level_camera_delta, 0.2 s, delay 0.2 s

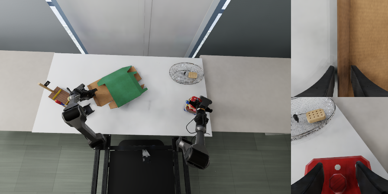R 433 937 290, 32 62 71, 91 1 -42, 43. L -416 1086 378, 17 95 28, 82 -29 49, 23. Camera 1108, 3 95 32, 100 -3 0

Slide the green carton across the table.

R500500500500500500502 L499498501500500499497
